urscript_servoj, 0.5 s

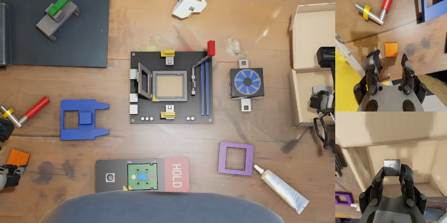R joints 21 -45 -72 -94 40 16 3, 416 -352 19, 35 3 -94, 8 -100 0, 42. L joints -15 -3 65 -126 11 28 -18, 220 339 51, 30 -7 -95, -25 -97 0, 55. Camera 197 -6 1036, 16 1 -99, 6 -100 0
servoj([0.3684, -0.7896, -1.2484, -1.6437, 0.7064, 0.2788, 0.0520]) # right
rq_move(167) # right
servoj([-0.2589, -0.0532, 1.1345, -2.2053, 0.1909, 0.4880, -0.3171]) # left
rq_move(138) # left

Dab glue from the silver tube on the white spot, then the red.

servoj([0.3664, -0.7925, -1.2461, -1.6408, 0.7096, 0.2781, 0.0533]) # right
rq_move(137) # right
rq_move(136) # left
